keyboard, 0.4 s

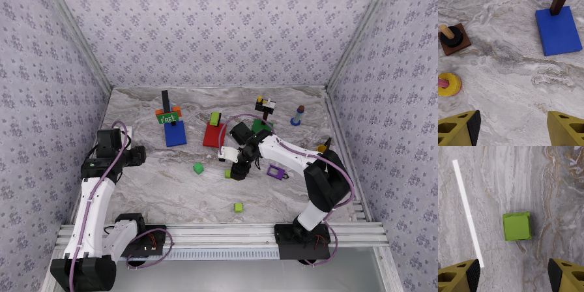R 59 883 408, -32 95 1, 20 6 98, 54. L -317 760 418, -3 78 63, 100 1 4, 53. Camera 957, -1 86 50, 100 1 0

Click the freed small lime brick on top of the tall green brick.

R> a2 f2
